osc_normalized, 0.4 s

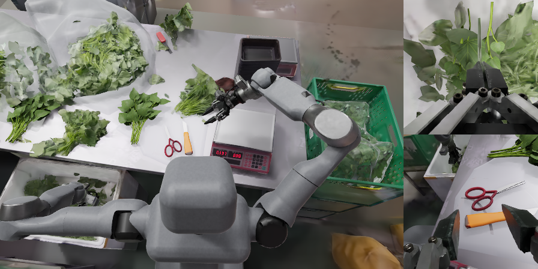R 453 -15 228, -26 77 -58, 97 21 -15, 49. L 166 645 -260, 5 16 -99, -97 26 0, 3. Camera -86 -6 1095, 47 1 -88, 2 -100 0

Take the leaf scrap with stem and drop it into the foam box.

[0.000, 0.000, 0.000, 0.000, 0.000, 0.000, -0.14, 0.000, 0.004, -0.167, 0.000, 0.000, 0.000, 1.00]
